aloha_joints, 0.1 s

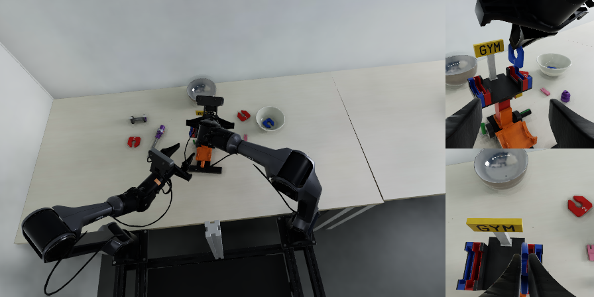R joints 54 104 -84 -43 54 80, 380 -26 224, 69 -3 -73, -13 -99 -8, 5. L joints -47 73 -15 -11 -42 9, 264 76 213, 76 -61 -23, -63 -77 -5, 60. Camera -156 -33 998, 47 -3 -88, -9 -100 -1
[-0.818, 1.280, -0.267, -0.186, -0.725, 0.156, 0.60, 0.945, 1.820, -1.472, -0.748, 0.937, 1.399, 0.05]

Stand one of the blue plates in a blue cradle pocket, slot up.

[-0.818, 1.280, -0.267, -0.186, -0.725, 0.156, 0.61, 0.937, 1.853, -1.482, -0.786, 0.991, 1.399, 0.00]
